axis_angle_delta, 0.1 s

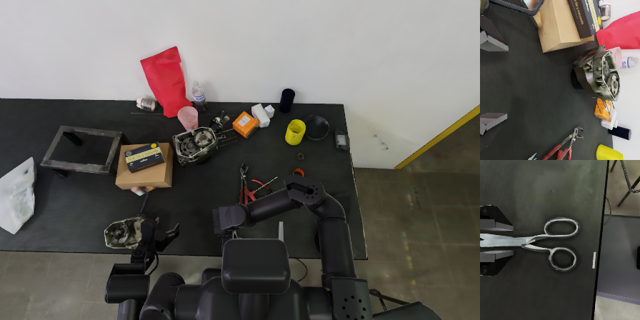R 280 69 30, 13 -16 -98, -12 98 -18, 27. L 265 326 131, 76 -21 -62, -26 -97 1, 80. Camera 61 30 1219, 41 1 -91, 2 -100 0

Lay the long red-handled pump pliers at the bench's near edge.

right position: 0.2 -0.5 3.4; rotation: 0.43 -0.64 -0.64 0.4; gripper: 2.7
left position: 2.5 -2.9 0.0; rotation: -0.36 0.93 -0.09 4.3; gripper: 4.9
